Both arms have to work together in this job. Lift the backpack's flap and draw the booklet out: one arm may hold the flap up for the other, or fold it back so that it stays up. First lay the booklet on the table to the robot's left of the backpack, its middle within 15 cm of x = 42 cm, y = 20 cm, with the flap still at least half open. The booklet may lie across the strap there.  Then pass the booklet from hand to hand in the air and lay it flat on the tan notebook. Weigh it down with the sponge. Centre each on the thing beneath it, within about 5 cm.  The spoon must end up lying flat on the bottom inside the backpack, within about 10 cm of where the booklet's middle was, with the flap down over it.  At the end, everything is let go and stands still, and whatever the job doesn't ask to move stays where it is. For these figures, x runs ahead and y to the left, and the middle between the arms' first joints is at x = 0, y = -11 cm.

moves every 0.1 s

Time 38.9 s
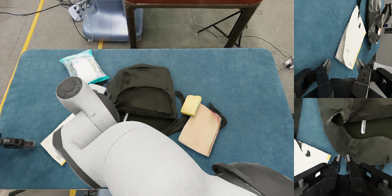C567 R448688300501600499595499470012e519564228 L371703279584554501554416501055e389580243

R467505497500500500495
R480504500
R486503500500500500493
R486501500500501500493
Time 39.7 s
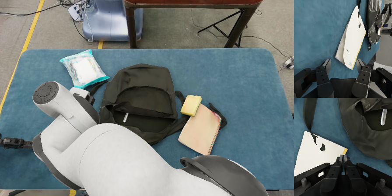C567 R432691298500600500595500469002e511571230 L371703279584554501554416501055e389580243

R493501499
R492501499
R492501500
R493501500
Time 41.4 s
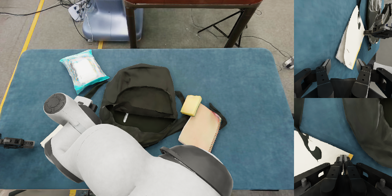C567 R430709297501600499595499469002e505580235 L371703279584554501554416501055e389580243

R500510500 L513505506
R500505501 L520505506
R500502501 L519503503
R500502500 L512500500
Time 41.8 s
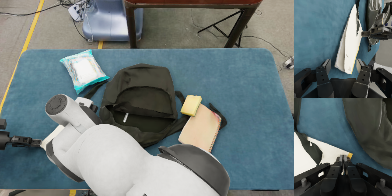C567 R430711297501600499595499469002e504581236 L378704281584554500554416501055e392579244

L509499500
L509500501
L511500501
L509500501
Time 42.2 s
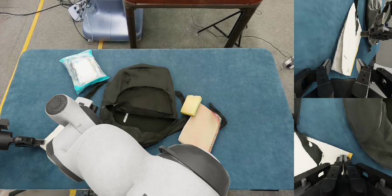C567 R430711297501600499595499469002e504581236 L381705281584554500554416501055e393577244

L507499501
L502499501500499500470
L498499502500499500470
L495498502500499499473
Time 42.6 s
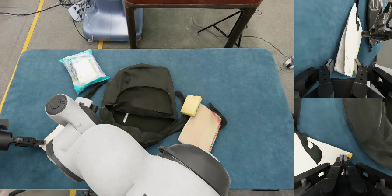C567 R430711297501600499595499469002e504581236 L380705281583555501555417501044e394577244

R500502500 L498498501500500499481
R500502500 L501499501500500499464
R500503500 L504498501500500499473
R500503500 L504499501500500499474
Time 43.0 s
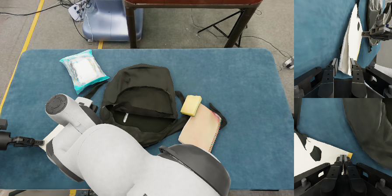C567 R430711297501600499595499469002e505580235 L379705281584555501555416501026e393578244

R500503500 L504499501500500499474
R500503500 L504499501500500499474
R500503500 L504499501
R500503500 L504499501
R500503500 L504499501
R500503500 L504499501
R500503500 L504499501
R499503500 L504499501
R499503500 L504499501
R500503500 L504499501
R500503500 L504499501
R499503500 L504499501
R499503500 L504499501
R500503500 L504499501
R506480500 L504499501
R513457500 L504499501
R522439498501500503499
R526440495501500505499
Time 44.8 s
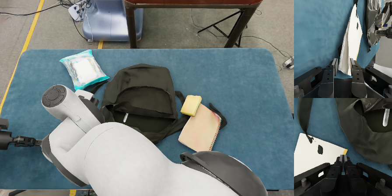C567 R434696298499600501595501469002e511572232 L380704281584554501554416501026e393578244

R533456491504500511514 L499481500501497498490
R537463490506501516507 L499462501501494494490
R545465487508501521514 L504448499501493492490
R546468486507501522506 L508452498501494492476
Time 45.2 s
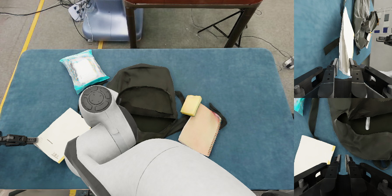C567 R451677296474596510591528469015e531555219 L380689282588547509547412504023e394571238

R528482491505500515507 L510476499501497495477
R518488492503499512509 L522482499501497495477
R512489494504500511509 L517492499500498497490
R526484494505501514506 L529481498501496495490
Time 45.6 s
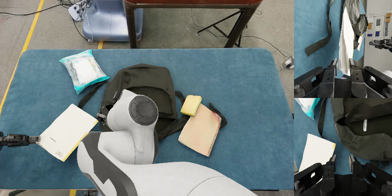C567 R461672294457589515584546471028e540551210 L388682281590541513541409505023e398566233

R526484491505501513500 L515487500500497497490
R523485492505500515509 L531488497501497495490
R522489493506500516509 L520496499
R531489492507500520506 L535493499501497496490
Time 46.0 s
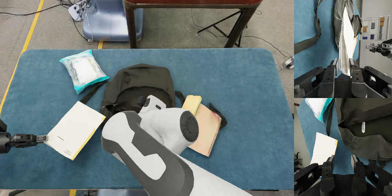C567 R470667292442579521574562473037e546548202 L397678281592536516536407505023e401563230

R523488494507500517500 L519494500
R532490493510500522508 L533492497500497497490
R537492491512501529508 L542491498500496496490
R550493490515501536512 L557487497501495494490
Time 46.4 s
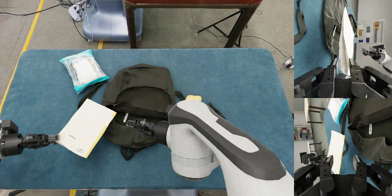C567 R486663289417547531544588483046e555547197 L413674281593530522529405506023e407558224

R554495490516501535506 L556489497501495495490
R525497495508500519505 L551489498501495495490
R504500501502499505500 L551488498501495494490
R491494502 L553489497501495494490
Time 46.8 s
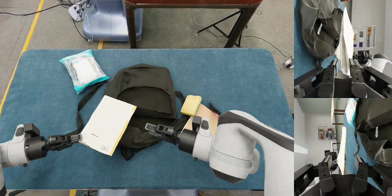C567 R496663288409524534522597491051e558548203 L436670280593522529521402507023e414553216

R497493501 L552489498501495494490
R503499500 L530493499501497497490
R500498500 L508497501
R499498501 L494499502
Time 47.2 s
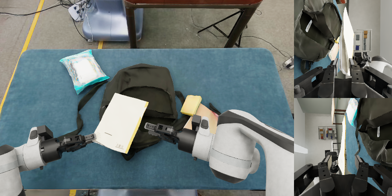C567 R496662288409523534522597491051e558548201 L446668280593518532517402507023e418551212

hold
L502499499
hold
hold
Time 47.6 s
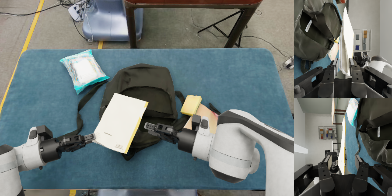C567 R496662288409523534521597492051e558548202 L446668280593518532517402507023e418551212

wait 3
R488504504501501501494
R479508507502501502494
R479510506
R486507506500500500490
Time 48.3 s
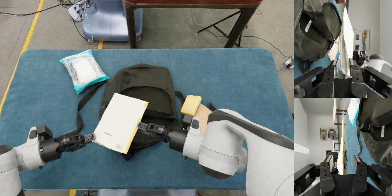C567 R489665289409521535519598493044e554549208 L446668280593518532517402507023e418551212

R490502506501500501490
R487504504500500501493
R489506504
R492504504500500499486
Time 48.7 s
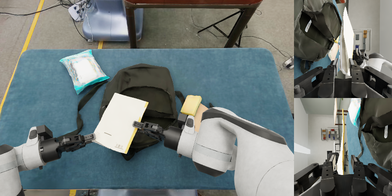C567 R485666291409520536518598493035e552549211 L446668280593518532517402507023e418551212

R493502503501500499486
R494503503500500500490
R493503503
R493503504
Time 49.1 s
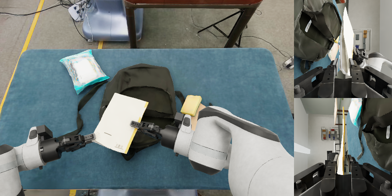C567 R483666292409520536518598493021e551550213 L446668280593518532517402507023e418551212

R494502503
R498502501500500499479
R500501500500500499479
R500500500500500500482
